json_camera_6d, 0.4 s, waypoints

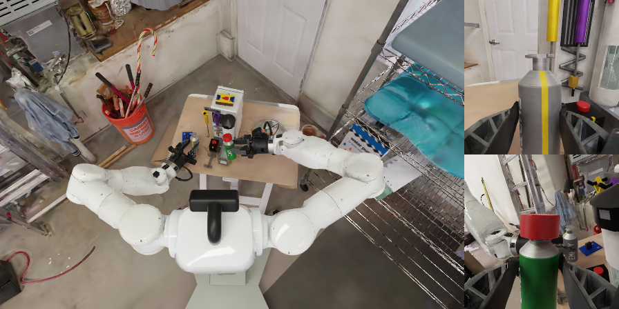R -8 -39 1120, -96 1 26, 20 -64 74, 39. L -179 -54 1273, 54 -67 51, 84 47 -27, 40. Camera 1199, 0 -45 -89
{"right": {"position": [-0.008, -0.039, 1.120], "rotation": [-0.174, -0.769, -0.616, 0.200, -0.640, 0.742], "gripper": 0.039}, "left": {"position": [-0.179, -0.054, 1.273], "rotation": [0.053, -0.573, -0.818, 0.840, 0.469, -0.274], "gripper": 0.040}}

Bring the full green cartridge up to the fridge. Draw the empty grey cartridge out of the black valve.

{"right": {"position": [-0.028, -0.044, 1.100], "rotation": [0.018, -0.784, -0.620, 0.126, -0.613, 0.780], "gripper": 0.000}, "left": {"position": [-0.178, -0.027, 1.308], "rotation": [0.046, -0.554, -0.831, 0.837, 0.476, -0.271], "gripper": 0.000}}
